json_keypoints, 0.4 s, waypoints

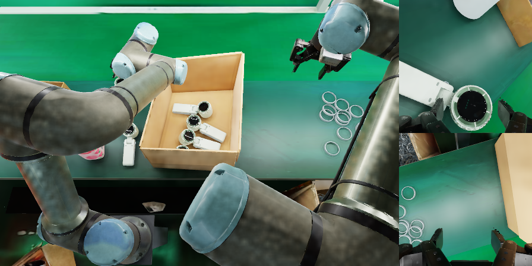R 454 -343 341, 0 0 -100, 29 96 0, 69. L 611 299 56, -3 52 -86, 55 72 42, 75. Camera 27 -27 920, 38 0 -93, 0 -100 0
{"right": {"points": [454.3, -343.6, 461.1, 441.2, -386.1, 341.1, 467.5, -300.8, 341.2]}, "left": {"points": [614.4, 236.8, 158.9, 637.4, 333.1, 76.0, 584.7, 264.4, 36.3]}}

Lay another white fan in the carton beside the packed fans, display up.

{"right": {"points": [454.3, -343.6, 461.2, 441.3, -385.9, 341.2, 467.4, -301.1, 341.3]}, "left": {"points": [614.3, 239.7, 155.6, 625.5, 321.1, 64.2, 596.3, 283.3, 42.1]}}
